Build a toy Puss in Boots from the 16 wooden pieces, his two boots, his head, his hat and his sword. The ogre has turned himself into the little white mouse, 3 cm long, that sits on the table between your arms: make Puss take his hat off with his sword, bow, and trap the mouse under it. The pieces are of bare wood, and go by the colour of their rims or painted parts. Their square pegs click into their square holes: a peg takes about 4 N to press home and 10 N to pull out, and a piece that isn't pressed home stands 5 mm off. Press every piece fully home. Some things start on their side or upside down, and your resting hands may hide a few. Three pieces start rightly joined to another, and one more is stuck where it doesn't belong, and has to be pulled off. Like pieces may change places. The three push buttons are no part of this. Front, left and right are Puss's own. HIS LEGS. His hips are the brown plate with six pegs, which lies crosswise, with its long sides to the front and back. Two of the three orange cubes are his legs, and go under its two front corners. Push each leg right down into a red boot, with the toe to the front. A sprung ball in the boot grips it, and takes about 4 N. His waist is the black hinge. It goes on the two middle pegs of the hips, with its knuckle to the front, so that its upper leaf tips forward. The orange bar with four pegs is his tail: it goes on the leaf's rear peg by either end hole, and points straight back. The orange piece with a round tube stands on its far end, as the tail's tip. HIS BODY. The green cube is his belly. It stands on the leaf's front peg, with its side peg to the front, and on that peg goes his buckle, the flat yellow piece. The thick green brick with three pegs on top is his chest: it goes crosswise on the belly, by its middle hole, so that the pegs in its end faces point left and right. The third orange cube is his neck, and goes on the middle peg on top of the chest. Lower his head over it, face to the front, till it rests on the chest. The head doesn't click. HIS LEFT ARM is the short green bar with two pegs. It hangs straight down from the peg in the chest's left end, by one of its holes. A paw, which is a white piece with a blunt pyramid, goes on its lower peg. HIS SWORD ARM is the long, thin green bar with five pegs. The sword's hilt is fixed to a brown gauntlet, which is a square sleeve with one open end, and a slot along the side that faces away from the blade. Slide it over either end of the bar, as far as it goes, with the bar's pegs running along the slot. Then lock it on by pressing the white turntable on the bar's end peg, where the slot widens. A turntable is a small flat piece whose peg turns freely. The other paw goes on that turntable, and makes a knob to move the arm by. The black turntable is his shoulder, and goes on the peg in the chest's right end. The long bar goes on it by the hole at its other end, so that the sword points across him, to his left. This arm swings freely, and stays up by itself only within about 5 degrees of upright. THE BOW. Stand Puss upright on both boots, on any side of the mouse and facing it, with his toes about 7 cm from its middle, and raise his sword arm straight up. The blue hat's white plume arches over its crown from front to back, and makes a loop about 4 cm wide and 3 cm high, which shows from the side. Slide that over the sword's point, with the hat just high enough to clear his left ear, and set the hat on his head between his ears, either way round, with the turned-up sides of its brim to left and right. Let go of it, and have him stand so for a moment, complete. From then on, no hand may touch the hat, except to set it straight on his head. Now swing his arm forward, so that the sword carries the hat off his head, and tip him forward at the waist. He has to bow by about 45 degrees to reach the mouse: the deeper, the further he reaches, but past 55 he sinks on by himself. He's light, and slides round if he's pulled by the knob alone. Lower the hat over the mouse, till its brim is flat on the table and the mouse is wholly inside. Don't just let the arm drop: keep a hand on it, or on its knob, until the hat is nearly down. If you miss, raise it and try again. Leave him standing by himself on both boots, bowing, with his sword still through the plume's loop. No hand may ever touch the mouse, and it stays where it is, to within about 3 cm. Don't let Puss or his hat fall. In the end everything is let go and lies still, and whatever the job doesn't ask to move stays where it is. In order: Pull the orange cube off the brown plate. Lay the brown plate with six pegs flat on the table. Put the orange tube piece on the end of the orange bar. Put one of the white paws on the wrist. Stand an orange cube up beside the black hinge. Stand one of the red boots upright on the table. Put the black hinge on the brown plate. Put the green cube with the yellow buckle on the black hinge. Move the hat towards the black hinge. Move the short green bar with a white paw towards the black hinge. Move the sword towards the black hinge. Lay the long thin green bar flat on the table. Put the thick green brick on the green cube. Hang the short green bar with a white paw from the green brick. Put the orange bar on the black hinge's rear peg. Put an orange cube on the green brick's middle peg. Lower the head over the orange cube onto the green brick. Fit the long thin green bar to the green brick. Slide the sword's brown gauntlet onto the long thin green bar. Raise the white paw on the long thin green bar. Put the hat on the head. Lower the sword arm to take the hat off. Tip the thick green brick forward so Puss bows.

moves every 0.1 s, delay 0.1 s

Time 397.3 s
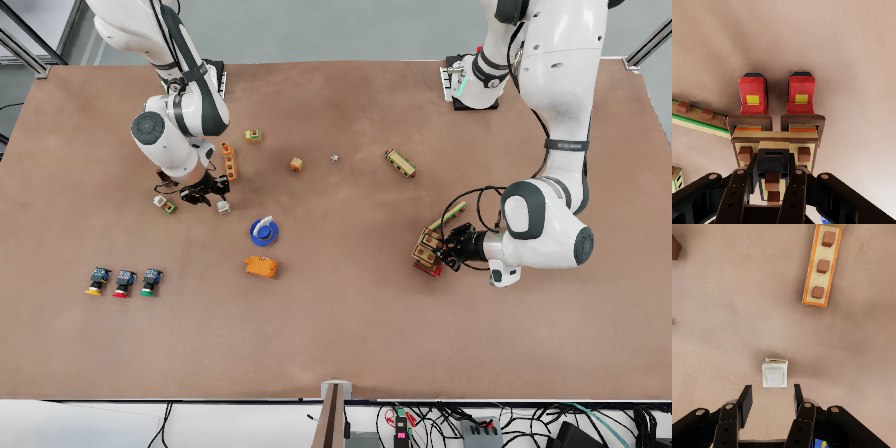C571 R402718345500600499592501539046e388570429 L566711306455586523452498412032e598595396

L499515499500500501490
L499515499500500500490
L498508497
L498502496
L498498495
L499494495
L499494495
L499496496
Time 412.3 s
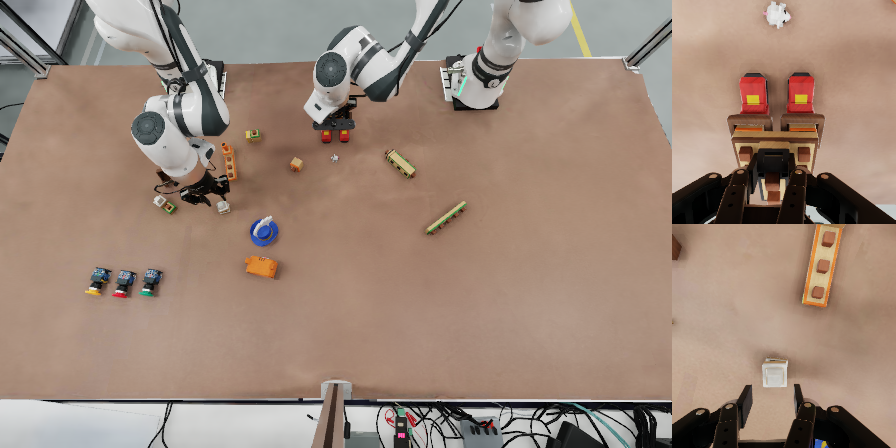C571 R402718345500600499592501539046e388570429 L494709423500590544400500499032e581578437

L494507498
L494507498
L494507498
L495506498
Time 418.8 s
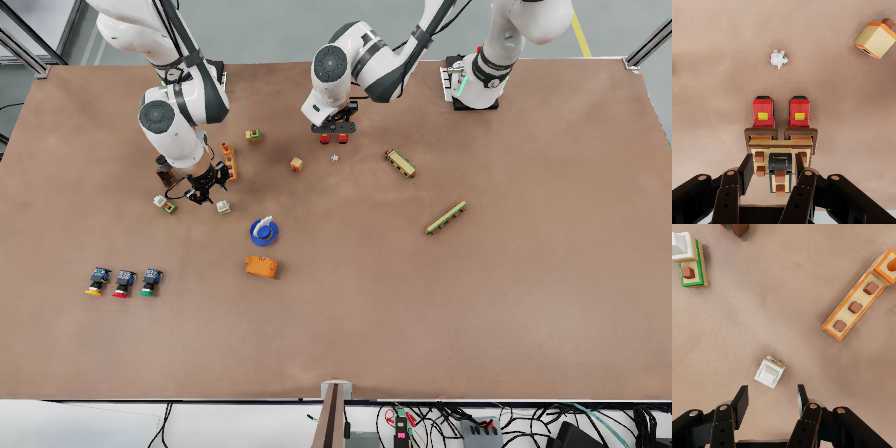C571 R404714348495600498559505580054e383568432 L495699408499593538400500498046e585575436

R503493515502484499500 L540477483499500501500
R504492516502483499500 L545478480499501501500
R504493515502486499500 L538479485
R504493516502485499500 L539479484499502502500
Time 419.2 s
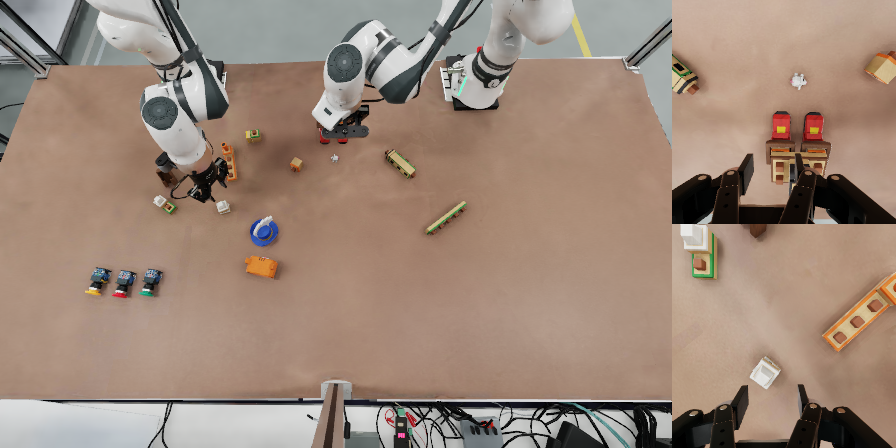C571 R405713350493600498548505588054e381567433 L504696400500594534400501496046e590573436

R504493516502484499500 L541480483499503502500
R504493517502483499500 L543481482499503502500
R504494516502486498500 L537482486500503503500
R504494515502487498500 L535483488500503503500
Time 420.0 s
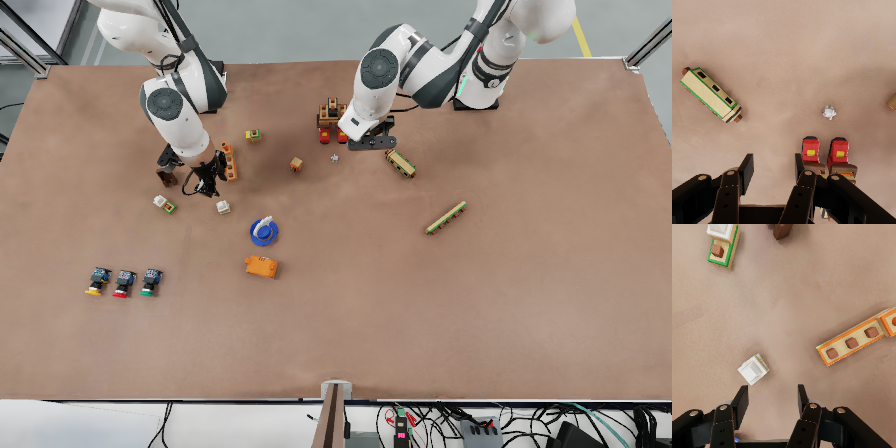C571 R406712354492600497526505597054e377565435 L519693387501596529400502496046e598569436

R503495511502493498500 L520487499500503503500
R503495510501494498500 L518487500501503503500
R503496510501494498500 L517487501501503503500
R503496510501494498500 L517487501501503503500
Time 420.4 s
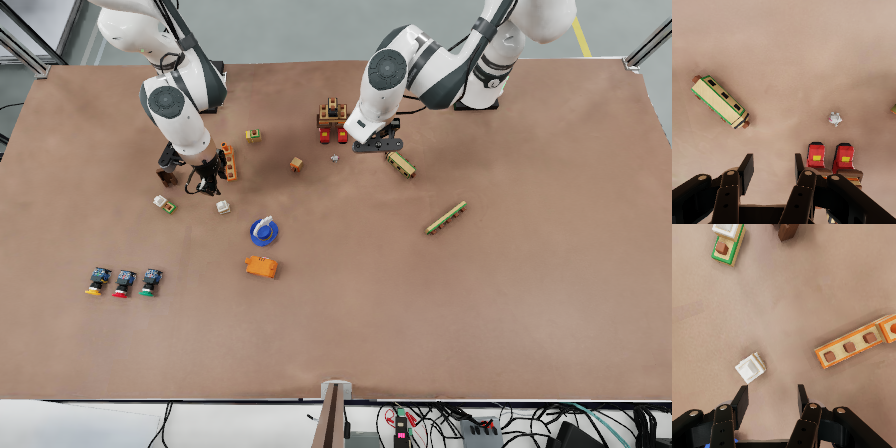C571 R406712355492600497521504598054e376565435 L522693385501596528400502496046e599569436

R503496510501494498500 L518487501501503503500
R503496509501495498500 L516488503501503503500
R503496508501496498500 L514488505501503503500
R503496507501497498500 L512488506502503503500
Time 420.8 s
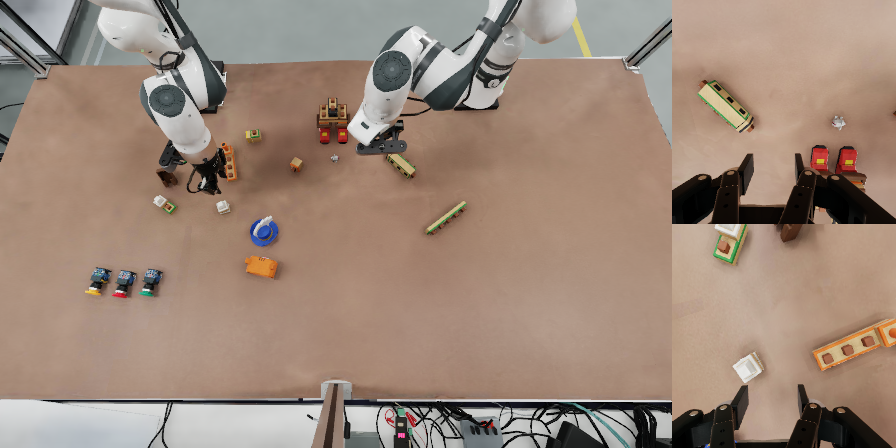C571 R406712356492600497518504598054e375565435 L524692383501596527400502496046e600568436

R502496507501497498500 L510488507502503503500
R502496506501498498500 L510488507502503503500
R501497505 L510488507502503503500
R500498503 L509489507502502503500
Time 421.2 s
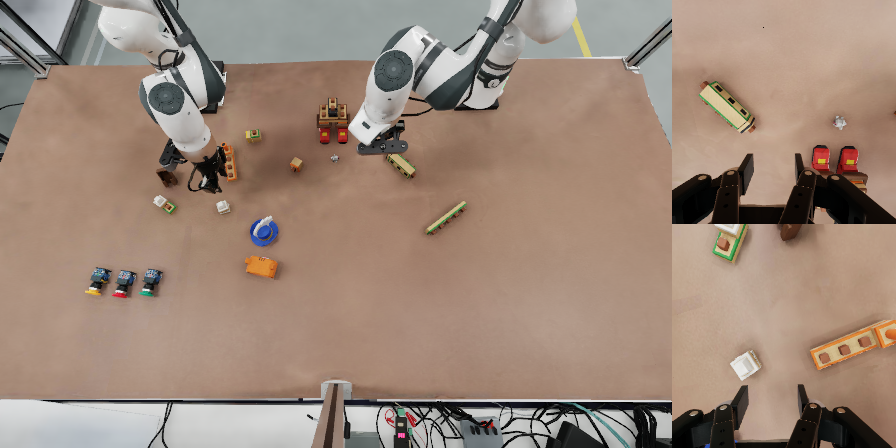C571 R407711357494600498516503599054e373565436 L525692383501596527400501498046e601568436

L507490507
L503494507
L499497505
L497501503
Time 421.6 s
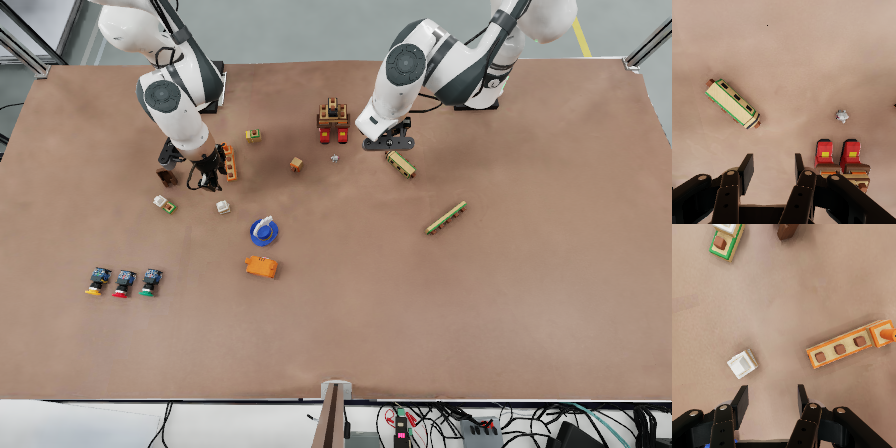C571 R407711358495600498516503599054e371564436 L527689385499596528400499499046e605567437

L496503501
L496503500
R500501498 L496503499
R500501498 L497503498
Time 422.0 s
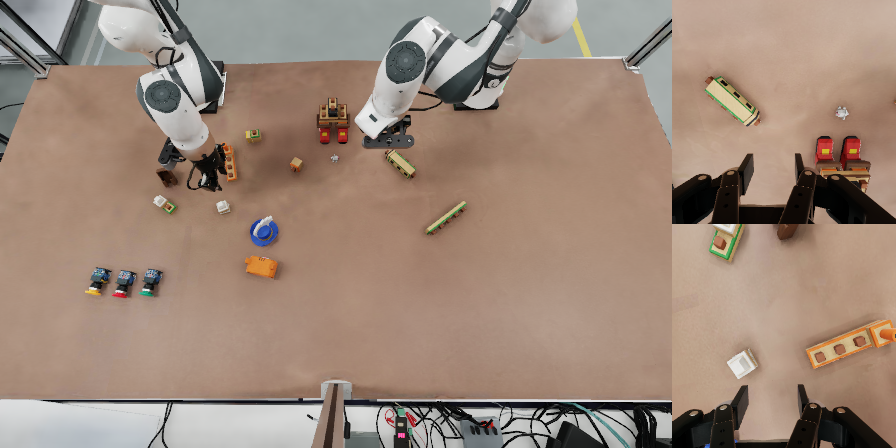C571 R407711358495600498516503599054e371564436 L527689385499596529400499499046e605566438

R500501498 L497503498
R500501498 L497503498
R499501498 L496503499
R499501498 L496502498
R500501498 L496500498
R500501498 L497499497
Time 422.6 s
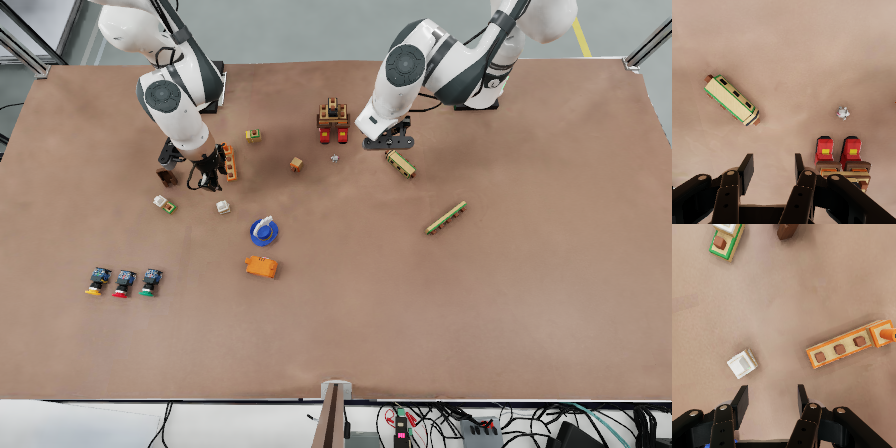C571 R407711358495600498516503599054e371564436 L527690385499596529400499499046e604567437

R499501498 L497499498
R499501498 L499499499
R500501498
hold
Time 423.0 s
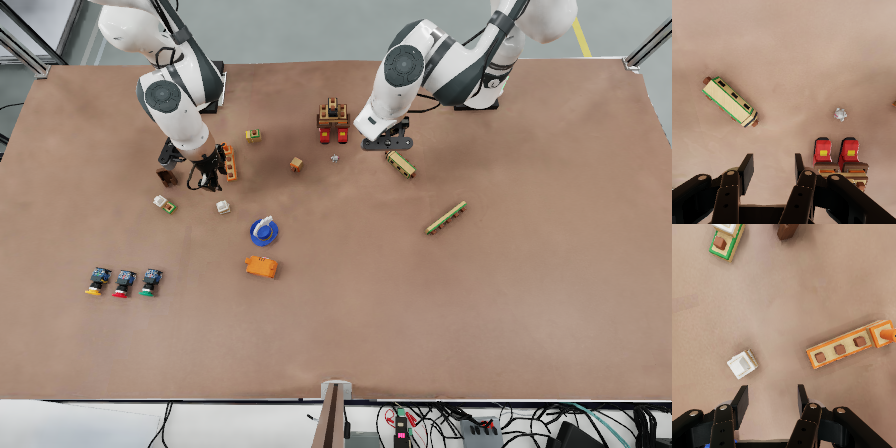C571 R407711358494600498516503599054e372564436 L526689385499596529400499499046e604567437

hold
hold
R502499504500495501500 L512499491499500500500
R503499507501490501500 L523497481497500500500
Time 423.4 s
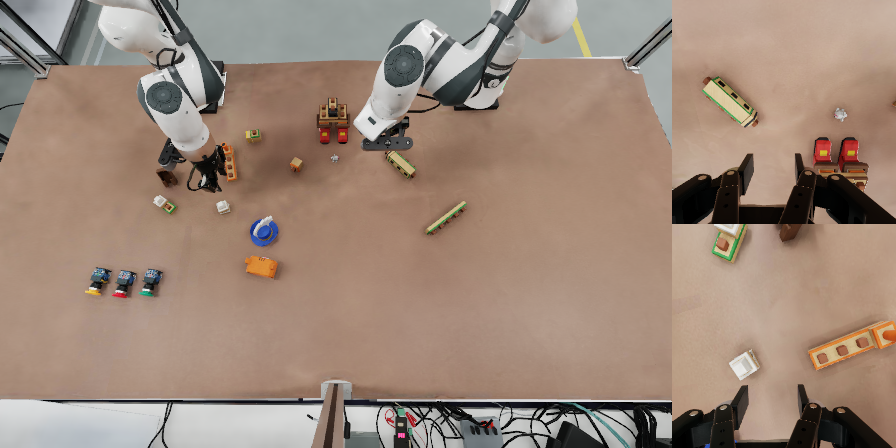C571 R407711357493600498515503599054e373564436 L526689385499596529400499499046e604567437

R504498510501485501500 L534496471496500500500
R504498510501487500500 L533496474496500499500
R504497511501486499500 L537495473495501499500
R504497514502485499500 L540494473494502499500
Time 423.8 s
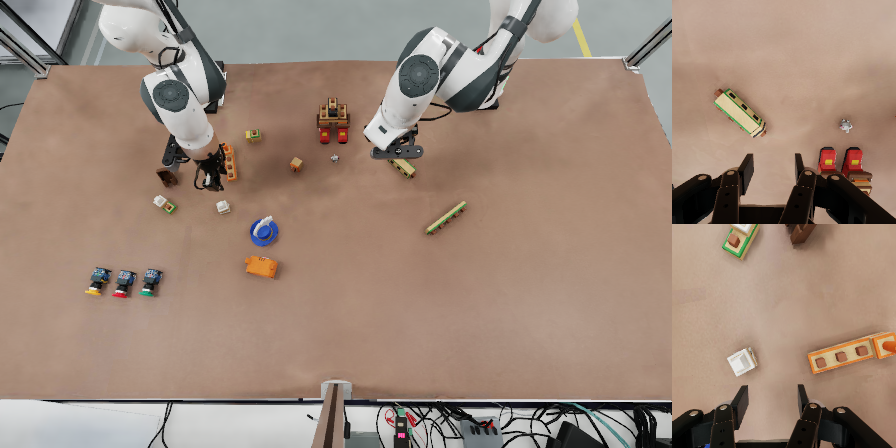C571 R407711358491600497503503600054e373564436 L533690377497596528400498497046e606567436

R504496516502483499500 L544492472493502499500
R504496516502486498500 L538492478493502499500
R505495518502486497500 L540492478493502499500
R506495520503484497500 L541493478493502499500
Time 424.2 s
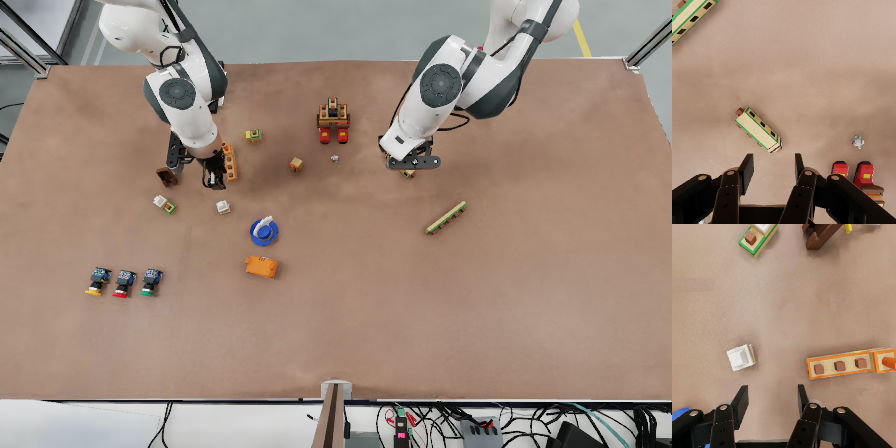C571 R408712360488599496489502599054e373564436 L542689368498597525400499497046e608566435

R507494523503483497500 L545493474493502499500
R507493521503486496500 L538494480493502499500
R507493522503486496500 L539494479493502500500
R507493522503484496500 L540494478493502500500
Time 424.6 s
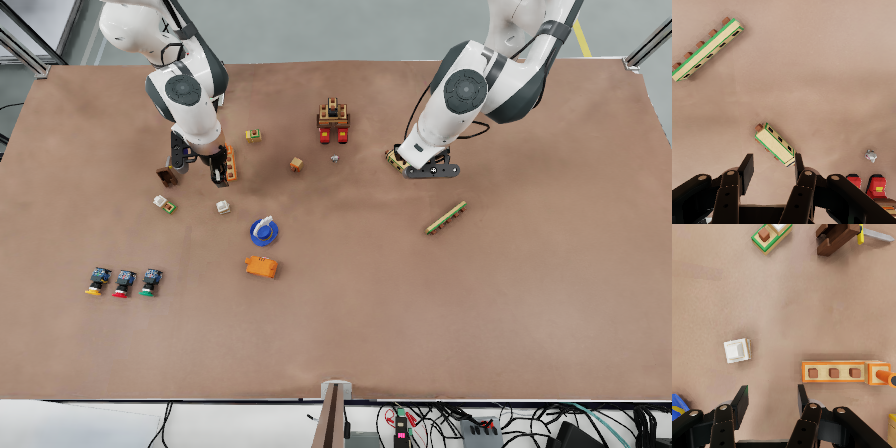C571 R408712362487599496475500597054e372564437 L551688360498598521400499497046e610566434

R507493523504482496500 L544494475493502499500
R507493522503486496500 L538494481493501499500
R507493522503486496500 L539494480493501499500
R507493522503484496500 L539494479493502499500
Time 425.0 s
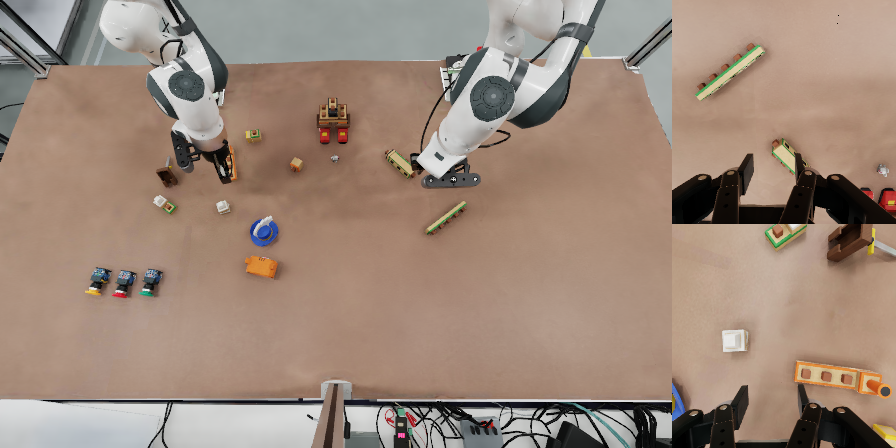C571 R409711365486599496461498592054e370564437 L560687352498598517400499497046e612566434

R507494524504482496500 L543494476493502499500
R507494522504486496500 L537494482494502499500
R507494522503486496500 L538494480493502499500
R507494522503484497500 L538494478493502499500
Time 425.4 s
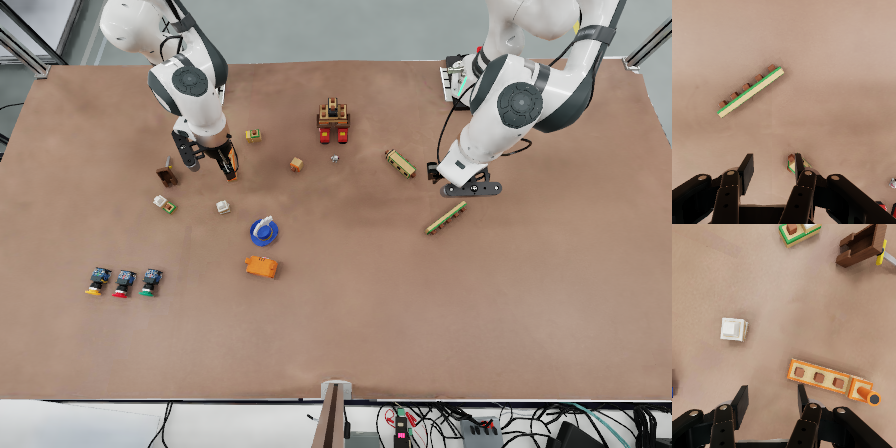C571 R410711368486599496449496586054e369564438 L570687344498599514400499497046e614566433

R507494523504483497500 L541493475492502499500
R506494522504486496500 L535494480493502499500
R506493522503485496500 L536494479492502499500
R506493522503484496500 L537494477491502498500
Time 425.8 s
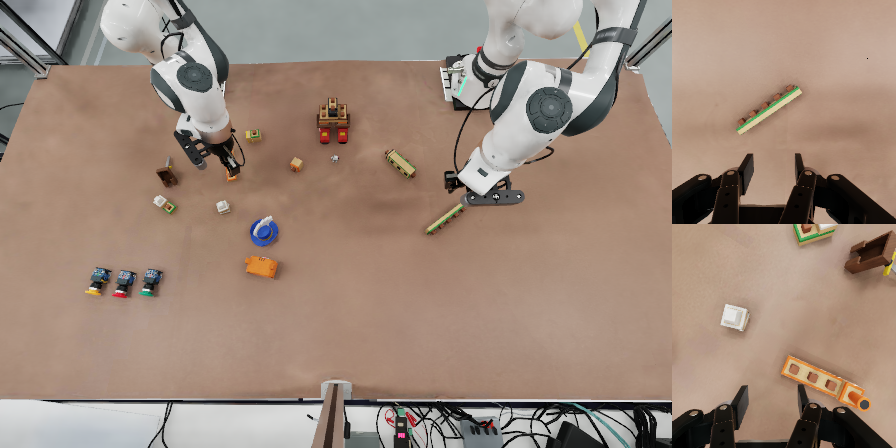C571 R411711370485599496437493577054e367563438 L579686337498600509400498497046e616566432

R507493524504482497500e475498508 L541494474490502498500
R507494522504486496500 L534495481492502498500
R507494523504483497500 L523497490495502498500
R505494524504479497500 L513498498497503498500
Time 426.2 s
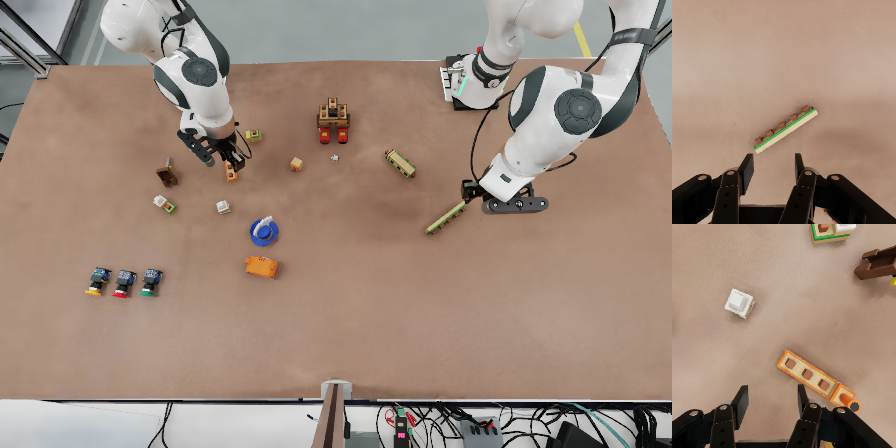C571 R413711374484599496426491567054e366563439 L588686329498600503400498496046e617566432

R505494527505475498500 L507498501497503498500
R506493529505473498500 L506498502497503498500
R507493531506472497500 L506498502497502498500
R508493531506471497500 L506498502497502498500
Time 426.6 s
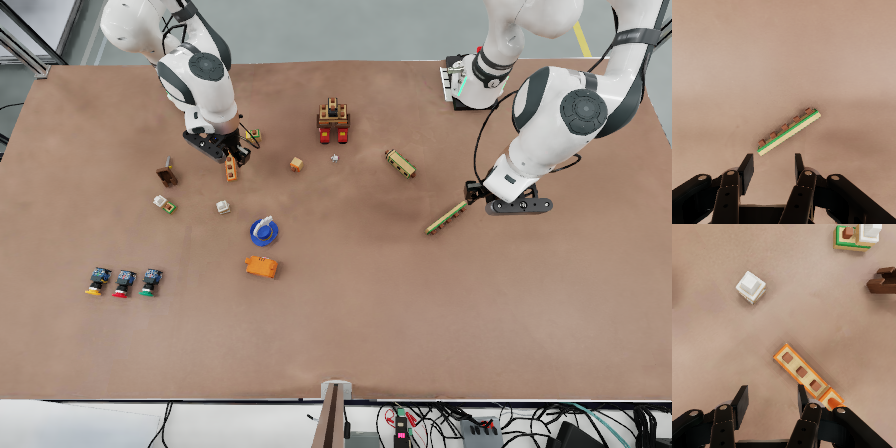C571 R414711378483598496412486546054e365563440 L589685329498600502400498498046e618566432

R508494532506471497500 L504498503
R508494532506471498500 L503498505
R508495532506471498500 L501497505
R509495531506472498500 L500497504
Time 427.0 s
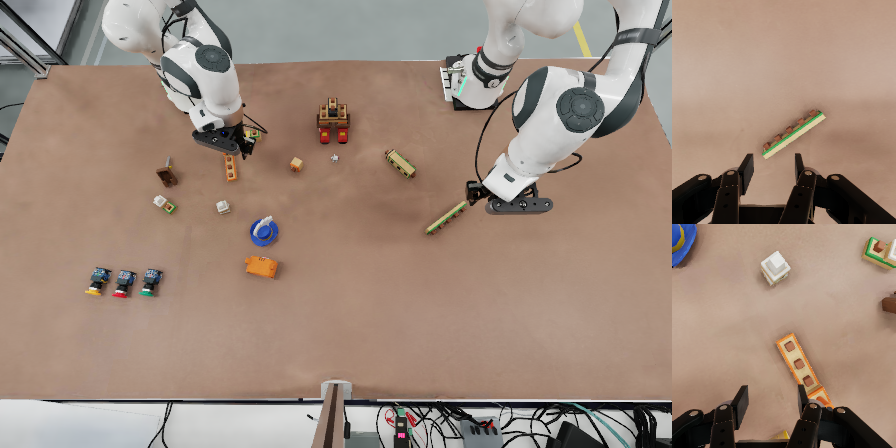C571 R416711384482598496403483518054e363563440 L590686329500600500400500500046e618565432

R508495531506472498500 L499497503
R508495530506471498500
R507495530507471498500
R507495530507471498500
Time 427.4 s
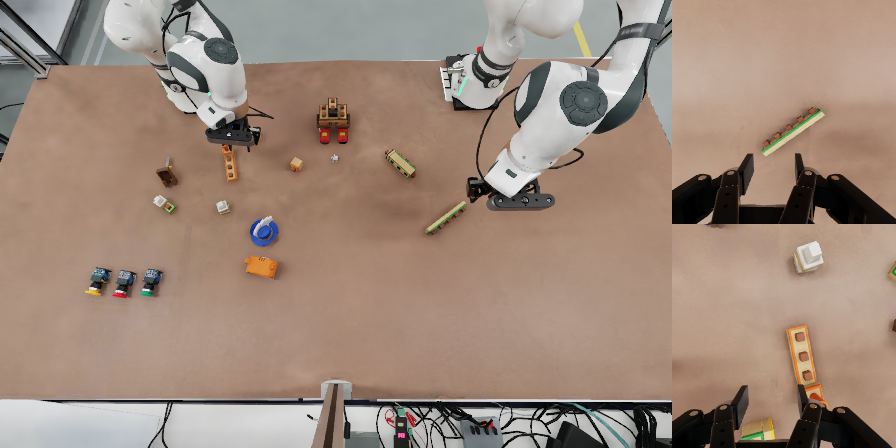C571 R418712389481598495403480490054e362563441 L590685330499600500400499499046e619565434

R507495530507471499500e479500505 L500502498
R507496530507471499500e480500504 L501501498
R506496530507472499500 L501501498
R506497530507472499500 L501501498
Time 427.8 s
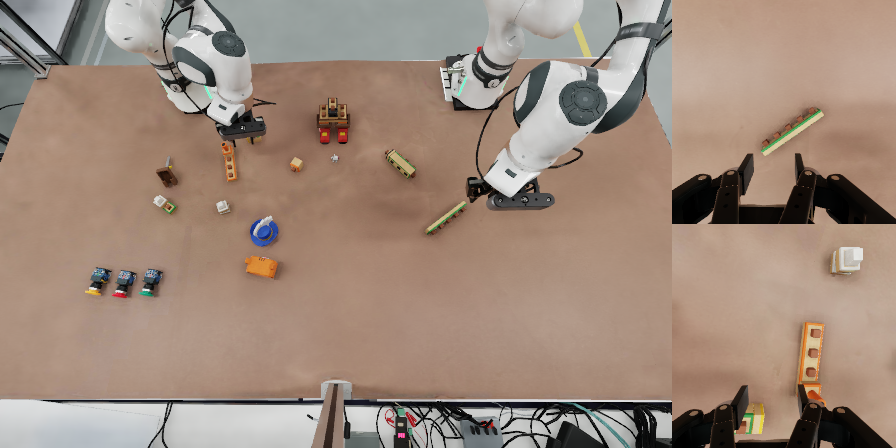C571 R420712395479598495410479462054e362563441 L590685330499600500400499499046e619565434

R505497530507472499500 L500501498
R505497530508472498500 L500501498
R505497529508471498500 L500501498
R505497528508471499500 L500501498
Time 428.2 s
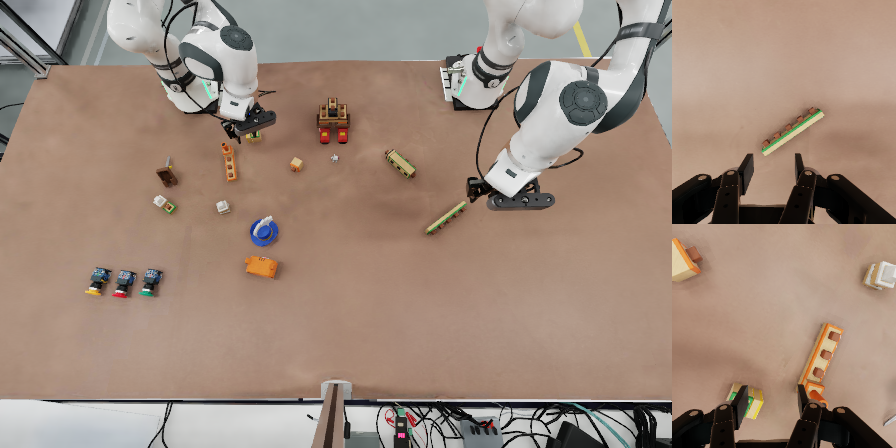C571 R422713400478597495425479437054e363563441 L590685330499600500400499499046e620565434

R504497528508472499500 L500501498
R504497528508472499500 L500501498
R503498527508472499500 L500501498
R503498526509472499500 L500501498
